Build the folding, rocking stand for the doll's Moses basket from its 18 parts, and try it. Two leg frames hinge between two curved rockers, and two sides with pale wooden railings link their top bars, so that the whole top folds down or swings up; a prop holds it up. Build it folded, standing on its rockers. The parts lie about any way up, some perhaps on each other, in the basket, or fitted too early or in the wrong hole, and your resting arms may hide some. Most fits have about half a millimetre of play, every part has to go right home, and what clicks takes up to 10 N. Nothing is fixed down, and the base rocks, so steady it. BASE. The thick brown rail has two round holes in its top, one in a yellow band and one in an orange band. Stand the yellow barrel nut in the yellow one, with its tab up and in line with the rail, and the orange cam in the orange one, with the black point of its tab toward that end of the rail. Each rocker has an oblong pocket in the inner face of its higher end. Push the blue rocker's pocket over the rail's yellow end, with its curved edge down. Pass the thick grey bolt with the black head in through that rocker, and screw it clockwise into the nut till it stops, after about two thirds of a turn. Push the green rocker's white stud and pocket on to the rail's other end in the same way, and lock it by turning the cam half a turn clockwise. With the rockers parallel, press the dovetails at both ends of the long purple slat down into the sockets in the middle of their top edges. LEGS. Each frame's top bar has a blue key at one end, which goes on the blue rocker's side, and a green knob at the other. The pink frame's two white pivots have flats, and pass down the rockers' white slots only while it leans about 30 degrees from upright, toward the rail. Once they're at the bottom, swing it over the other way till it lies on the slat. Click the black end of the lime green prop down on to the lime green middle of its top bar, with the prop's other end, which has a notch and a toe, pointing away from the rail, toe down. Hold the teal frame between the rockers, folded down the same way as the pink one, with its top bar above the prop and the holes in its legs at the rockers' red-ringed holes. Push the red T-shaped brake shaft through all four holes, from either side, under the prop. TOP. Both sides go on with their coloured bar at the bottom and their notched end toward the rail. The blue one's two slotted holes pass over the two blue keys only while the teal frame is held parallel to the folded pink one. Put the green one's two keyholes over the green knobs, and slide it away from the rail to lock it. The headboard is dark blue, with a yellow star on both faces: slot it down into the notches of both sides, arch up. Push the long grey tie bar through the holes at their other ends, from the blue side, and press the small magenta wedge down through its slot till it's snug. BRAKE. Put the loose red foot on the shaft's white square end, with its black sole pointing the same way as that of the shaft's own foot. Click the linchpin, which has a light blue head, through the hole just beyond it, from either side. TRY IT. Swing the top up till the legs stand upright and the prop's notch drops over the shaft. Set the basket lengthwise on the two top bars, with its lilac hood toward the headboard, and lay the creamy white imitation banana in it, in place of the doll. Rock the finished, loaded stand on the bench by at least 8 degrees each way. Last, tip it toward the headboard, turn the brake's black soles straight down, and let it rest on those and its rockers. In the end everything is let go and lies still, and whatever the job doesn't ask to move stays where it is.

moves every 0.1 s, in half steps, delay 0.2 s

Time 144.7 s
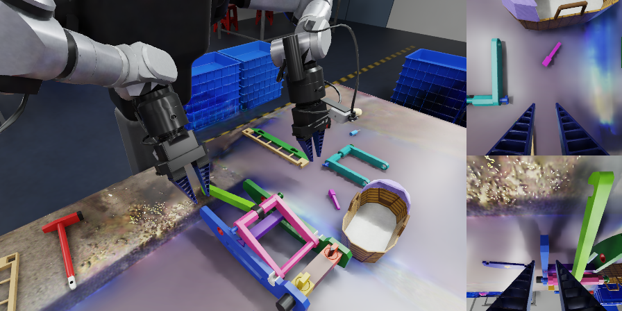C537 R480615362531589466573500568032e428519339 L556616402526591469425499434031e554532482

L592516587495498496500
L592516589497498495500
L594516588497498495500
L594518591497498495500
